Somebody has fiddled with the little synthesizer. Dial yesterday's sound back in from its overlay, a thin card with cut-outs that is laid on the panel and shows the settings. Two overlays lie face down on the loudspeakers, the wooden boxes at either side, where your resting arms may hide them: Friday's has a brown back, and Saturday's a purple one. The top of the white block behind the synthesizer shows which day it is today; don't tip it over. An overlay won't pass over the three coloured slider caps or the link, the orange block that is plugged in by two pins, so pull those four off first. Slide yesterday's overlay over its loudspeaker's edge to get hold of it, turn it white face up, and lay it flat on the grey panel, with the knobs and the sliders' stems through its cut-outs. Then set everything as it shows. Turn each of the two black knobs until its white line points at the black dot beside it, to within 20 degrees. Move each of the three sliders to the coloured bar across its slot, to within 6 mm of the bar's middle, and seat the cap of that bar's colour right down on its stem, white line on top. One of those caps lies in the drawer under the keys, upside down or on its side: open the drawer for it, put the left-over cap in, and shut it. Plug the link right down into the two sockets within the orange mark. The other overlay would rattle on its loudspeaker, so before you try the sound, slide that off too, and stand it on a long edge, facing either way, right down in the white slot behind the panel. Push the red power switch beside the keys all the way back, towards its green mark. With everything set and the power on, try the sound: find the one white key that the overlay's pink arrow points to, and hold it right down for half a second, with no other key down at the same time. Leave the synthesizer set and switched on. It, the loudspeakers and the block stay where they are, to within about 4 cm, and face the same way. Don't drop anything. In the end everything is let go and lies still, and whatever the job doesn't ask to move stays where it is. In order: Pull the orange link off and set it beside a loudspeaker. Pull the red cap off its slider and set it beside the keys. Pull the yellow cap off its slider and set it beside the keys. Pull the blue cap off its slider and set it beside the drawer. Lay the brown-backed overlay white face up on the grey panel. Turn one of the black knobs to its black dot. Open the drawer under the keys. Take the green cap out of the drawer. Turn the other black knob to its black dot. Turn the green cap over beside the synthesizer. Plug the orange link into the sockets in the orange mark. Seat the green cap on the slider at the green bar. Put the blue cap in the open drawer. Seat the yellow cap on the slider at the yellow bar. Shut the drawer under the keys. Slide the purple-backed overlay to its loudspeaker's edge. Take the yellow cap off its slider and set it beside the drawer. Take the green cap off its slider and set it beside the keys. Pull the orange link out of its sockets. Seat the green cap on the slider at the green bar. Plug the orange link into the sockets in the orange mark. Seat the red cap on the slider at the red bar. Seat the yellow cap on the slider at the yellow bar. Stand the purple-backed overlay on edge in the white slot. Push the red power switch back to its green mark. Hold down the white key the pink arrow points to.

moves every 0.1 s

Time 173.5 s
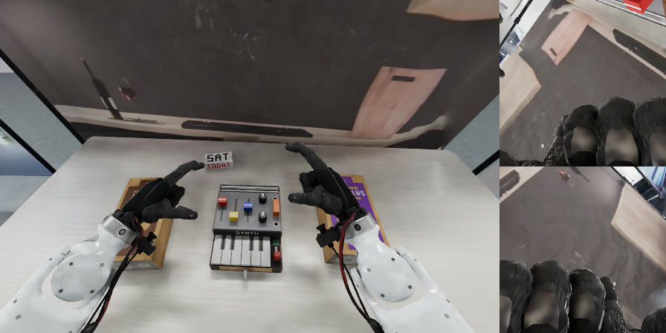C548 R520587319403477506492511401095e582594205 L471601318600507505496490599094e411591204

R501519505498500489490 L504507506499500510490
R502539510495500478490 L507515511498500520490
R503546513494500474489 L510513513499501523488
R503545513495499474492 L510513514499501524491
R502544513495499474489 L511513514499501523487
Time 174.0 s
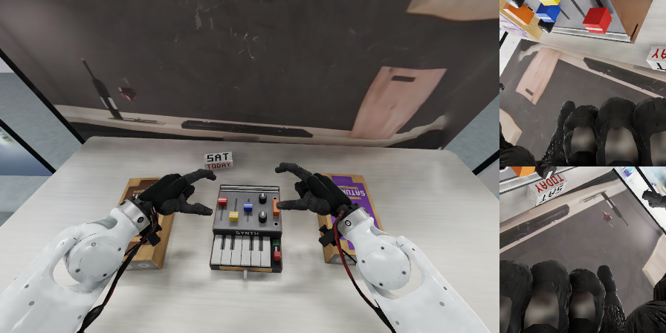C548 R520604324401513506495506400077e586592209 L473610323592539504498493600075e409590209

R502544513495500473492 L511512514499502523491
R501544513495500474489 L511513514499502523488
R501544513495499474492 L511512515499501523491
R501525508497499485500 L512513514499501523488
R500505503499499497500 L514513514499501523491
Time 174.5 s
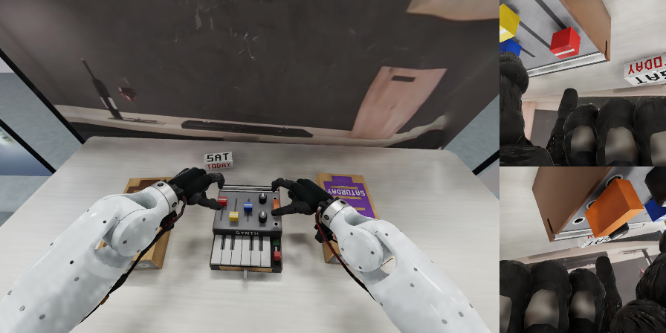C548 R521625329415553503497500400060e587591218 L477618330566575501502497600050e411590223

L513513515498501523487
L514513515498502523491
L510506510500501513500
L506499504
hold
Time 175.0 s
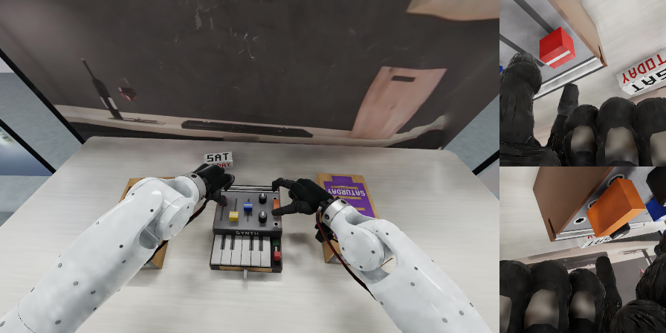C548 R521625330415553502497500400060e587591219 L481624335542591499503500600036e416589235

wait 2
R500508499 L499507500
R500516498 L498515500
R500519499 L498519498
R499517499 L500519498
R499509500500501500460 L501511498499501500465
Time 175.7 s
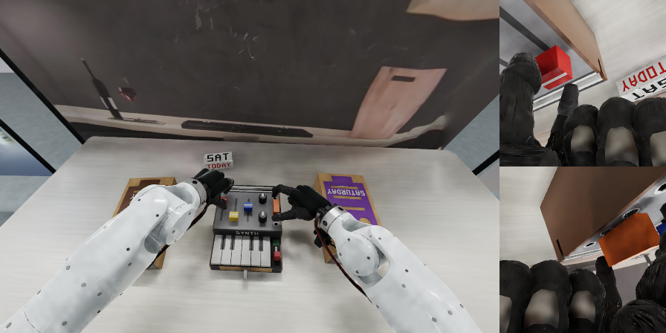C548 R522632329415553502497499400060e586591219 L481629336542591500503499600036e417589234

R499502500501501500460 L501505497499501500465
R499500500501501500464 L501501499500500500489
R499500500500500500464 L500501499500500500489
R499500500500500500464 L500501499500500500489
R499494500 L500495499
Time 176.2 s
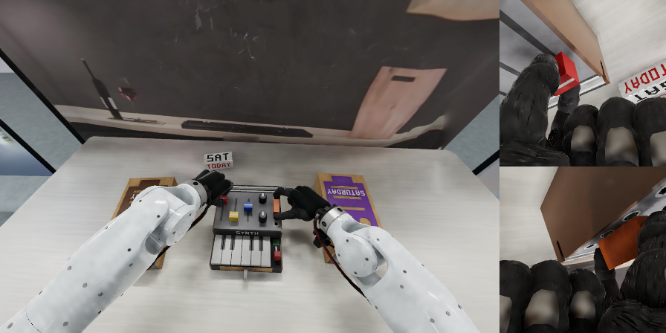C548 R521632329415553503497500400040e586592219 L481630335542591499503500600015e417589234

R499487500 L500488499
R500479500 L500479500
R501475500 L500473501
R501483500 L500481503
R501494500 L500492503
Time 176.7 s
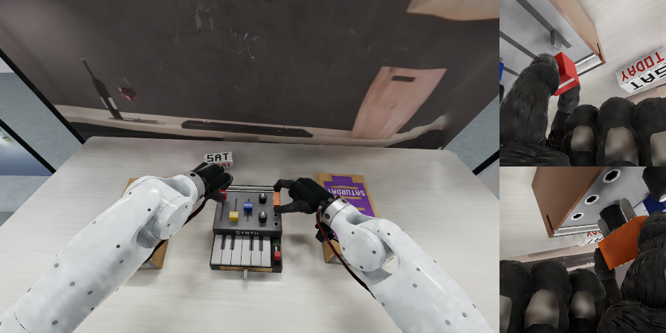C548 R521624329415553503497500400040e588591218 L481622335542591499503500600015e416588235

L499498501
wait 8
R501497498500499489490 L487504482499500502490
R502494496501498478490 L473508463499500505490
R502488493503496475490 L467518454499500506490
R504489489502496476490 L469523454499500506490
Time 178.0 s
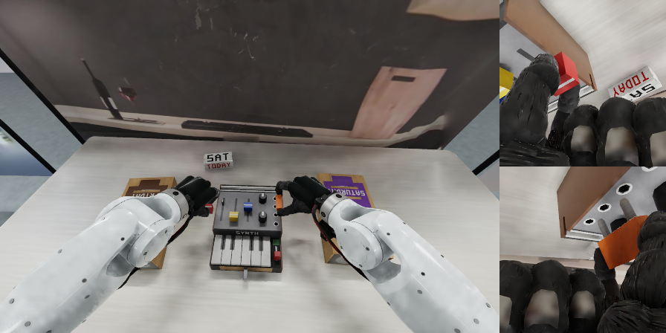C548 R524623327435576501499501400040e592588220 L471625322537593499503500600015e407587224

R508492483502496475490 L475536463498500505490
R509493479502496475490 L482547471498501503490
R511496475502496475490 L488552479
R512496473502496475490 L492552484
R513497472501496475490 L496541490499500501490
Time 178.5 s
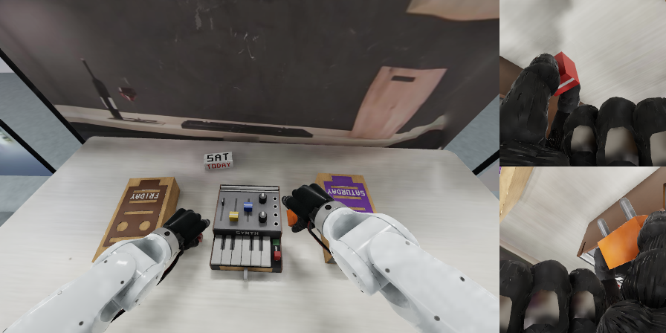C548 R532622315477597501505502400040e600582221 L463646312533594498503500600015e403586214

R513497473502495476490 L499531494
R513499473502495476490 L501516496499500500524
R513502472501496475490 L502507497499500500524
R512511472501496475490 L502502498499500500514
R511520473501496476490 L502502498
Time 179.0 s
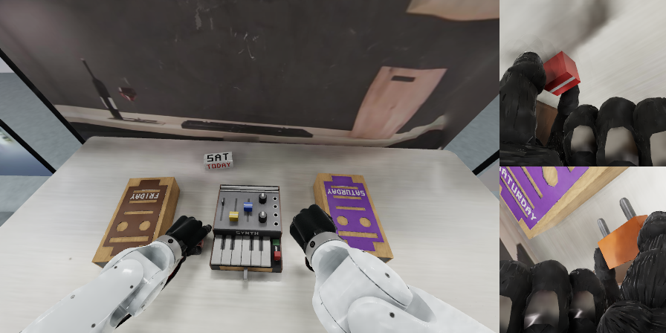C548 R541624302524597505512502401040e602580222 L463652311533595498503502600031e404587213

R508538476499497479490 L501501498
R505552480499497483490 L501501499
R504553484499498487490
R502549487499498490490
R500537493499499495490
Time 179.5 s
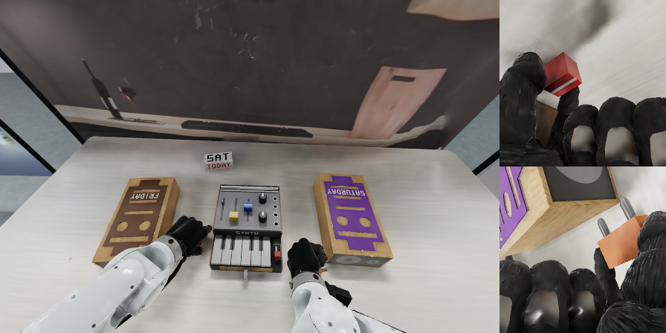C548 R545646294548588506515499401039e597585219 L463652311533595497503502600031e404587213

R498528495
R498511499500499499518
R498501499500499499518
R497498500500500500514
R497499500
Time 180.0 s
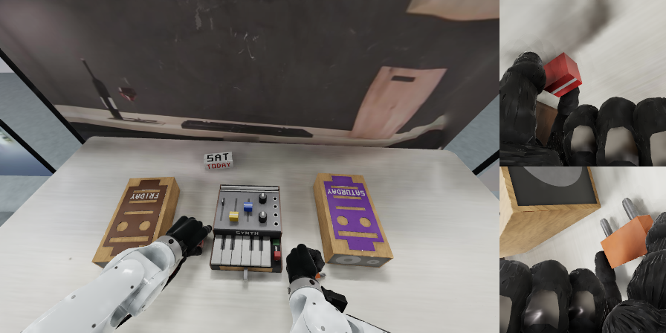C548 R545650294549587506515498401048e595586219 L463652311533595497503502600031e404587213

R497500500
R497500500
R497500500
R497500500
R497500500
R498500500
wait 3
R499486500 L501483500
R499472500 L502465501
R503478502 L506453505
R504491503 L509451507502500499500
